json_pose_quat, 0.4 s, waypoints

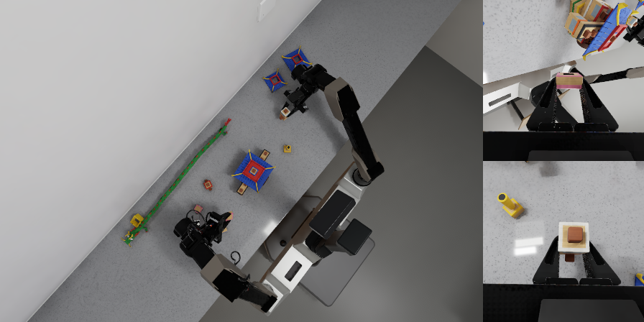R 434 -310 75, 7 76 -64, 99 -13 -5, 31. L 315 203 170, -10 -75 -65, 45 -62 64, 31. Camera 294 142 1303, 11 -12 -99, -75 -67 0
{"right": {"position": [0.434, -0.310, 0.075], "rotation": [0.294, -0.688, -0.589, -0.304], "gripper": 0.031}, "left": {"position": [0.315, 0.203, 0.170], "rotation": [0.393, 0.888, 0.191, -0.142], "gripper": 0.031}}

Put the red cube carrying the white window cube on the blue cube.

{"right": {"position": [0.382, -0.211, 0.132], "rotation": [0.368, -0.783, -0.464, -0.192], "gripper": 0.000}, "left": {"position": [0.315, 0.168, 0.175], "rotation": [0.404, 0.914, -0.020, -0.022], "gripper": 0.000}}
